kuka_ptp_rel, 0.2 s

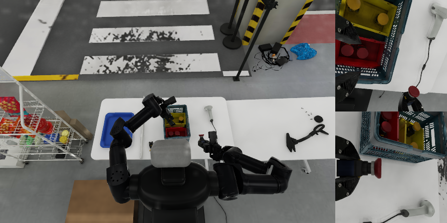R joints 3 -75 39 -130 -87 14 -38, 354 -235 170, 57 18 -80, 12 -98 -14, 29. L joints -69 16 -70 -71 18 60 -66, 495 -27 245, -16 -46 -87, -95 -17 27, 56. Camera -107 9 1489, 49 0 -87, -4 -100 -2

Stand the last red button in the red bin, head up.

R: PTP_REL {A1 0.42, A2 3.52, A3 -1.51, A4 -1.63, A5 6.91, A6 -0.98, A7 1.27}
R: GRIP(7.7)
L: PTP_REL {A1 -4.98, A2 -1.11, A3 2.43, A4 7.52, A5 3.52, A6 4.15, A7 -7.17}
L: GRIP(56.3)
